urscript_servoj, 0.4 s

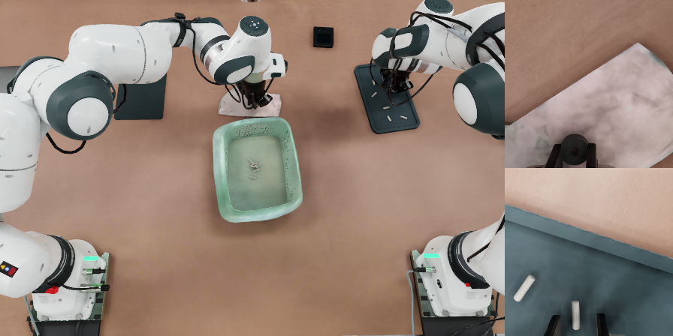R joints 38 34 -29 -119 29 146 52, 569 -440 17, -1 0 -100, -89 -46 1, 30. L joints -27 54 -24 -80 26 128 -19, 512 14 19, -1 0 -100, -63 -77 0, 22. Camera -94 18 1035, 35 0 -94, -1 -100 -1
servoj([0.6589, 0.5924, -0.4979, -2.0745, 0.4993, 2.5480, 0.9082]) # right
rq_move(170) # right
servoj([-0.4795, 0.9503, -0.4265, -1.3924, 0.4571, 2.2347, -0.3394]) # left
rq_move(194) # left

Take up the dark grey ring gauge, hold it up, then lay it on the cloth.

servoj([0.6619, 0.5989, -0.4964, -2.0751, 0.5174, 2.5564, 0.9014]) # right
rq_move(255) # right
servoj([-0.4422, 0.8993, -0.4822, -1.4050, 0.4720, 2.1832, -0.0906]) # left
rq_move(255) # left
